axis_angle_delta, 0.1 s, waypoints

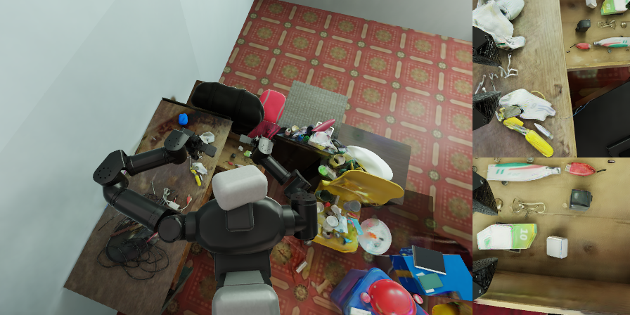R 457 -120 -122, 13 17 -98, 93 -36 6, 52. L 380 201 117, 0 0 -100, -87 50 0, 30. Camera 4 3 1162, 31 -1 -95, -7 -100 -1

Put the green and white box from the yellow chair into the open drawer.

right position: -0.5 -0.7 8.7; rotation: -0.49 -0.85 0.19 0.9; gripper: 5.3
left position: 0.0 0.0 0.0; rotation: -0.44 -0.64 -0.63 0.2; gripper: 3.2
